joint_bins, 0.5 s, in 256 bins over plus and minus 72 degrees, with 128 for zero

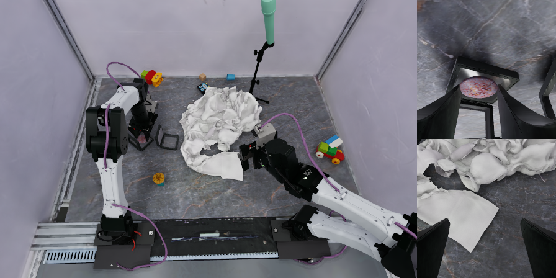R joints 44 50 33 -11 18 9, 243 -130 165, 81 37 -45, 43 -90 1, 86. L joints -4 128 100 -63 0 13, 387 291 22, -3 1 -100, -28 -96 0, 43. Camera -144 43 902, 51 -3 -86, -3 -100 2

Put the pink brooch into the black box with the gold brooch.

128 128 128 128 128 128 255 128 127 128 127 127 127 167
